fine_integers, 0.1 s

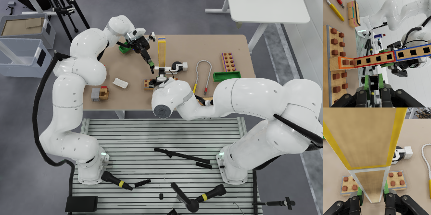R 379 3 159, 82 1 -57, 2 -100 0, 32. L 479 61 149, -81 -55 -20, -28 6 96, 14. Camera -192 -1 1043, 41 1 -91, 0 -100 -1
37858,325,15930,-27764,-236,-14520,3240,47904,6150,14944,15027,-9986,-5508,1432

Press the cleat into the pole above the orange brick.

37843,341,15935,-27773,-237,-14530,4,47935,6089,15009,14997,-9959,-5509,0
